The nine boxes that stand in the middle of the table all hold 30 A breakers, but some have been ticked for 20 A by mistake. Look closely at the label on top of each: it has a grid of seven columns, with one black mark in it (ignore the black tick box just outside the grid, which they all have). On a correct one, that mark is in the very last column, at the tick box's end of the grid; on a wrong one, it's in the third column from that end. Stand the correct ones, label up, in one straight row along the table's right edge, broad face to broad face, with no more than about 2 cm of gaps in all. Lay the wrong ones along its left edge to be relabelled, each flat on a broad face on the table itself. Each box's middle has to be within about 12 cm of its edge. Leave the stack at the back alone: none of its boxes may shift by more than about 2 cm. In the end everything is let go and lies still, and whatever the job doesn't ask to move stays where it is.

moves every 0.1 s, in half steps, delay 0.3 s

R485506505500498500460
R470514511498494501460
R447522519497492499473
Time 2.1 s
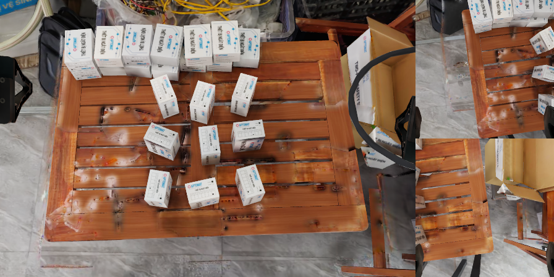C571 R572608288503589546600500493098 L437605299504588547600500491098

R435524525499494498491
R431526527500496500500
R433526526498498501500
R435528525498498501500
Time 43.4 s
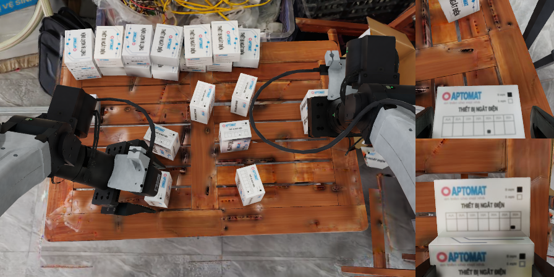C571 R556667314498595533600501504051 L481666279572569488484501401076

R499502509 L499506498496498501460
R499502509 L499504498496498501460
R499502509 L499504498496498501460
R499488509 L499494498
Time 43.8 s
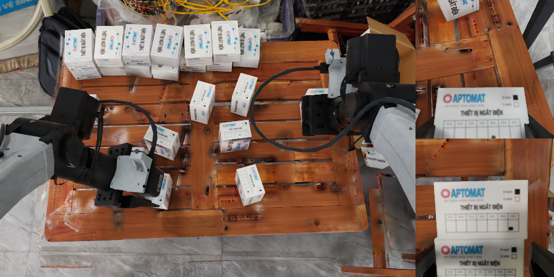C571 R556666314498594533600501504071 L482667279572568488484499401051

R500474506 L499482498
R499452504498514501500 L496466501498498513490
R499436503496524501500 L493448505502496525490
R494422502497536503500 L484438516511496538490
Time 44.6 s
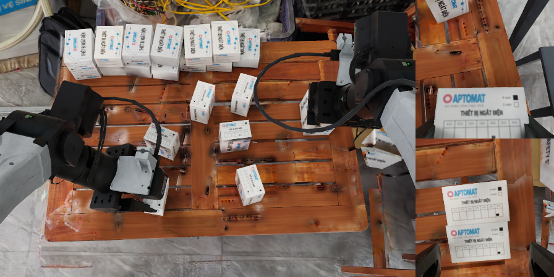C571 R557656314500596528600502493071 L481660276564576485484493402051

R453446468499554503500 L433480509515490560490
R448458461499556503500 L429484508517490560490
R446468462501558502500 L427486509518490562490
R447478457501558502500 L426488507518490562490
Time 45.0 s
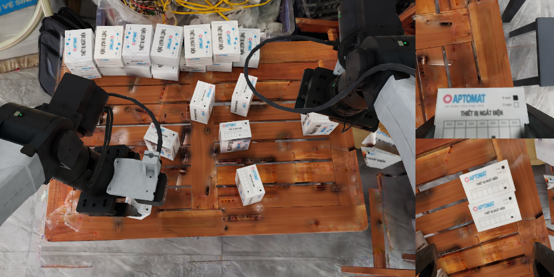C571 R551648310503597522596503472076 L475656273542590486487490401051

R447484457501558502500 L425486510518490562490
R448486455501558502500 L425488510518490562490
R447490453499560503500 L425488510519490561490
R447492453499560503500 L425492510519490561490
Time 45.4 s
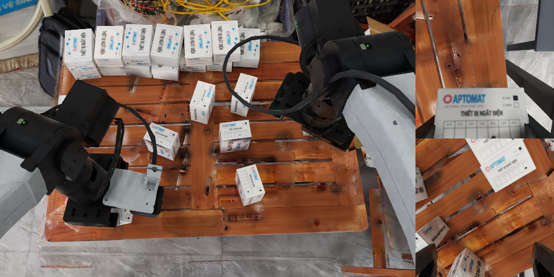C571 R541645303507598516586502450076 L466657270515598488491489401051

R447494453499560503500 L424498506518490564490
R447496453499558503500 L424508501516490564490
R447498451497558503500 L423516498514490565490
R447506451497558503500 L428524500513490567490
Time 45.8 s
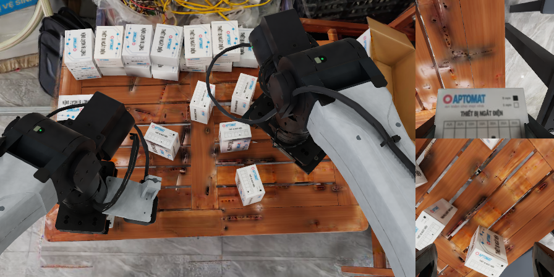C571 R532645295508599511571501430076 L458657269488599492496491401051

R447510453495556504500 L437526501514492565490
R463512462497544503500 L452516508514494550490
R475524466494536500500 L465512515516494539490
R482532468493528498500 L475512519517496530490
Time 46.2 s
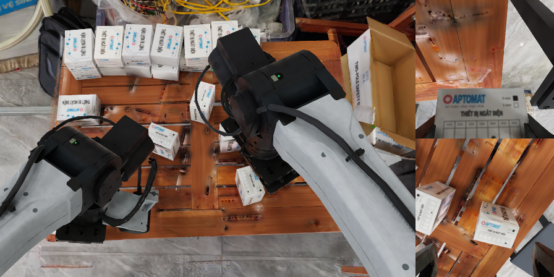C571 R523645288509599507552501415076 L450662266462592492500492400051

R486538467493522498500 L478516516514498529490
R486536473493518498500 L480512516511500526490
R492526477495512498500 L482504515512500521490
R498524482497508497500 L482502515510502516490
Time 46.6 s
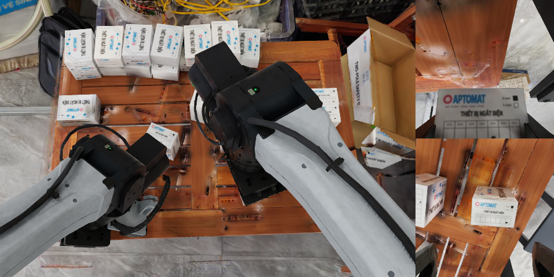C571 R518647285508600504537501407076 L447666265447585492504494400051

R501526485496504495500 L484502516511502513490
R505526483496502495500 L486504515508504512490
R504526486 L486504514508504512490
R505528485496502495500 L486506514508504512490
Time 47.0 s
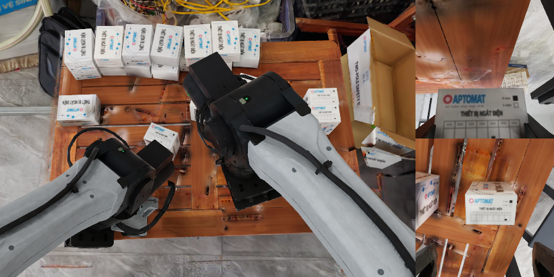C571 R517650283507600503532500405076 L446669265443582493505495400051

R506522487 L486502514508504512490
R506516487 L486496514507504513490
R504512488 L488492513507504513490
R504512488 L488492515508504510490
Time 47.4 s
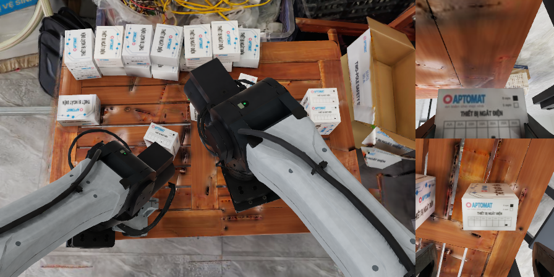C571 R517653283507600502531500405076 L446671265443582493506496400051

R504510488 L488492515508504510490
R504512488 L488492515508504510490
R504512488 L488492515508504510490
R504512488 L488492515508504510490
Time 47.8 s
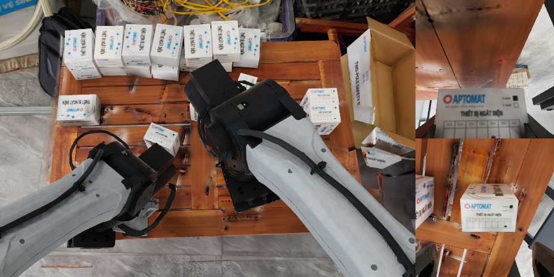C571 R518654283507600502531500405076 L446671265442581493506496400051

R504512488 L488492515508504510490
R504510488 L489492512507502508490
R503508490 L493494509505502507490
R502504493 L496496506
R501504496 L498498505
R501502496 L499498503
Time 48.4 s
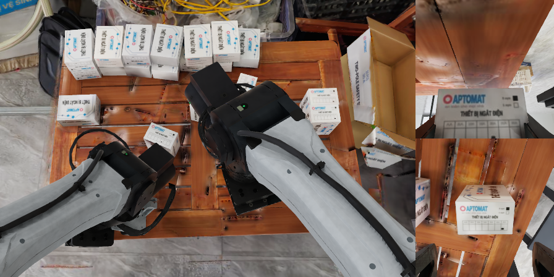C571 R518654282508600501530499405076 L445671266440580496504499400051

R501502496
R501502496
R501502496
R501502496
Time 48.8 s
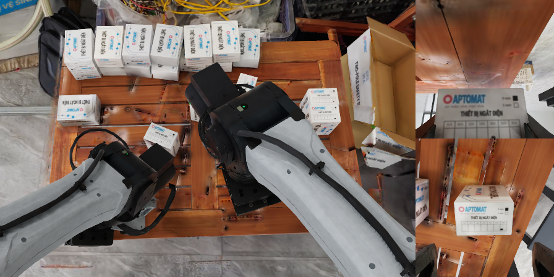C571 R518655282508600501530498405076 L444671266439579496504499400051

R501502496
hold
hold
hold
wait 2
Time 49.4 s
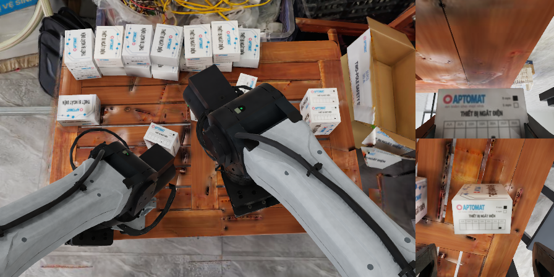C571 R518655281508600501531498405076 L444671266439579497504499400051

hold
R507520502497500499500 L498504501
R514542504 L496508499498500501490
R518556504495500498500 L495514498
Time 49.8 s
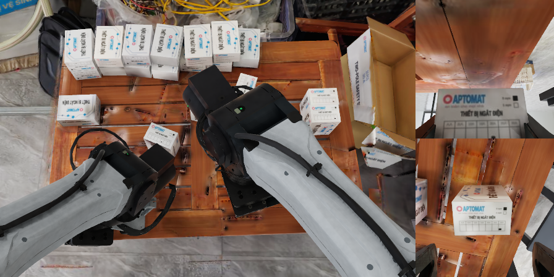C571 R518655281509600501530498405076 L444671267438579497504499400051

R521560505494500496500 L493520498
R522556509495500498500 L492522494496500501490
R524554507495498498500 L491522493
R521542505 L492520494
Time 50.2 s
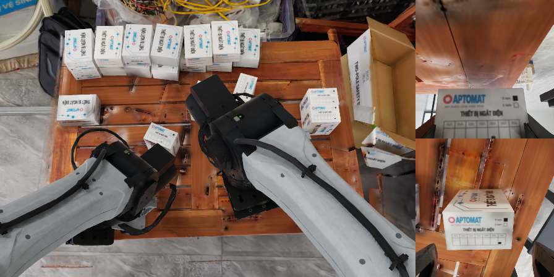C571 R519661281509600501530498405076 L444671267438579497504499400051

R517534505495498498500 L492518494
R511522507495498498460 L492512494496500501514
R511516507496498499460 L492508494496500501514
R508512506497498499460 L494506496498500501512
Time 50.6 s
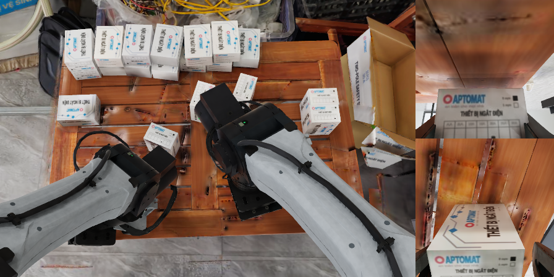C571 R521667281510600500530497405076 L444674267438578497504499400051

R508512506497498499460 L494506496
R508512506497498499460 L494506494
R508512506497498499460 L494506494
R508504506 L495494493
